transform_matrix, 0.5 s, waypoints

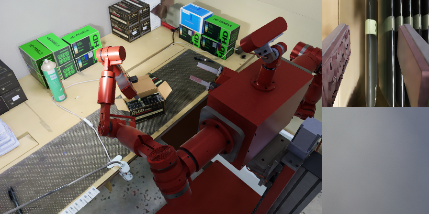R 354 -117 215, 80 52 30, -36 1 93, 94. L 495 130 130, -2 -42 -91, -95 29 -11, 28. Camera -249 627 977, 52 -45 -72, -66 -75 0
right matrix: -0.484 -0.357 0.799 0.354 0.854 0.008 0.520 -0.117 -0.192 0.934 0.301 0.215; gripper: 0.094
left matrix: -0.310 -0.951 -0.022 0.495 -0.862 0.291 -0.415 0.130 0.401 -0.109 -0.909 0.130; gripper: 0.028

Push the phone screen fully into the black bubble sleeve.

right matrix: -0.484 -0.357 0.799 0.354 0.854 0.008 0.521 -0.117 -0.192 0.934 0.301 0.215
left matrix: -0.309 -0.951 -0.023 0.478 -0.862 0.291 -0.415 0.137 0.401 -0.108 -0.910 0.155; gripper: 0.077
